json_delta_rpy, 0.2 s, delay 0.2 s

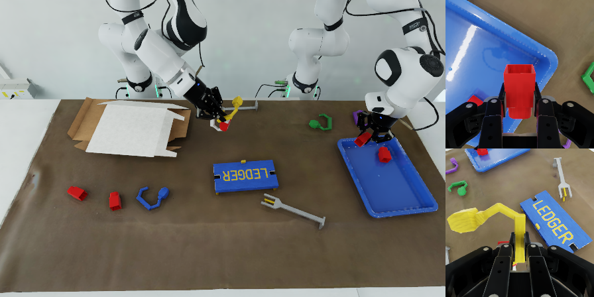R 442 -18 213, 20 68 -70, 91 -40 -13, 14. L 453 514 107, -5 -5 -100, -82 -57 7, 31. Camera 1041 -46 876, -58 3 -82, 2 100 2

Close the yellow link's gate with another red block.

{"right": {"grip": 0.00}, "left": {"position": {"x": -9.6, "y": -26.0, "z": 11.3}, "rotation": {"roll": -2.3, "pitch": 1.2, "yaw": 1.9}, "grip": 0.00}}
